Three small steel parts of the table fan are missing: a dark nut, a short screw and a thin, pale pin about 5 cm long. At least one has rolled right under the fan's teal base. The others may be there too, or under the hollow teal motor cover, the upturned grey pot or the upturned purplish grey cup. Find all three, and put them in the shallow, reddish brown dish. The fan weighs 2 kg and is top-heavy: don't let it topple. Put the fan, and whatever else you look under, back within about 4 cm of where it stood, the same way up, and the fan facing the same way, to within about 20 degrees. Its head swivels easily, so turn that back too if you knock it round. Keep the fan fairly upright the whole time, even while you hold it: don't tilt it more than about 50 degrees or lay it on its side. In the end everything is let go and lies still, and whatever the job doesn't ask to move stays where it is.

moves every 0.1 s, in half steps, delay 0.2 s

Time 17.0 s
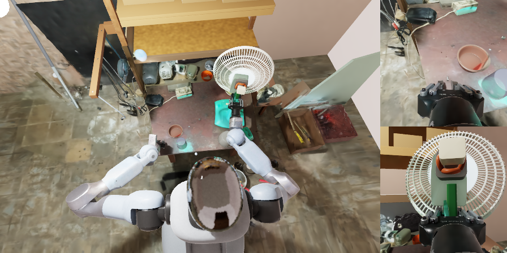C565 R566748429506490599600499493034e614760283 L447807368505584555599503486022e378724266

L507492504
L506494503
L504496501
L503498503
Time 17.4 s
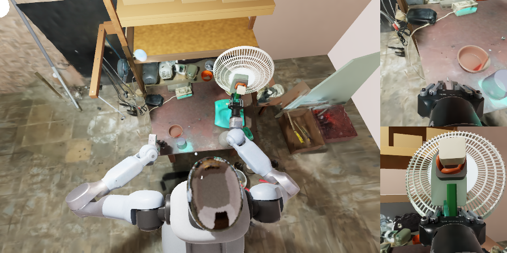C565 R566748429506490599600499493034e614760283 L448807368505583555599503486022e378724266

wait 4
L502510510500498500500
L503522517500496500500
L501526517
L500526511
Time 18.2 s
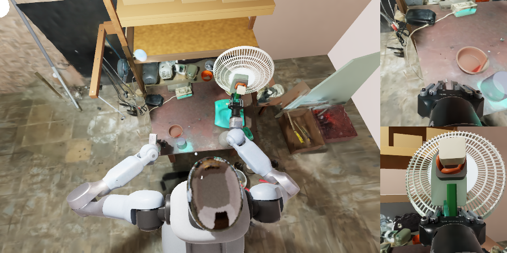C565 R566748429506490599600499493034e614760283 L449807370506583556599502487022e378725267

L497520506499500501495e501494517
L497518500499500501495e498488517
L496510499499500501492
L497506497499500501492
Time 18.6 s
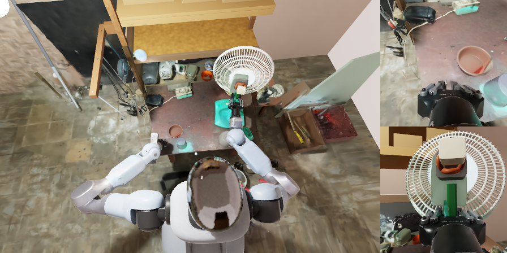C565 R566748429506490599600499493034e614760283 L449811372505583555599502488019e380728270

L496506496499500501493
L496504496500500500494
L496504496500500500495
L494504497499498501495
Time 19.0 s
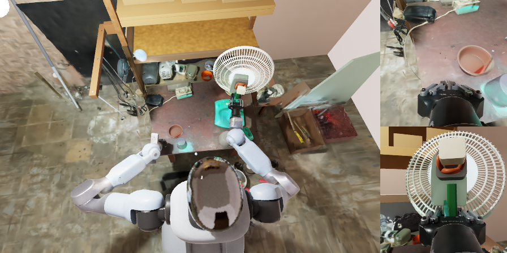C565 R566748429506490599600499493034e614760283 L449812372505583556599502488009e380727271

L497504497499500501495
L500504497500500500495
L500504497499500499495
L500504497499500499506
